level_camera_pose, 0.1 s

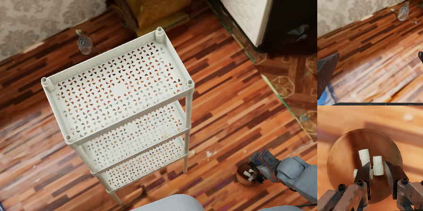R 292 1633 383, -25 94 23, 66 0 75, 21. L -643 1276 478, 6 59 81, 100 -3 -5, 101. Camera 1658, -4 92 38, 100 5 0
R573908346475594523566500575021 L339819370506559581600497495101

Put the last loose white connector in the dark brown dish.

R573904346474594523566500575022
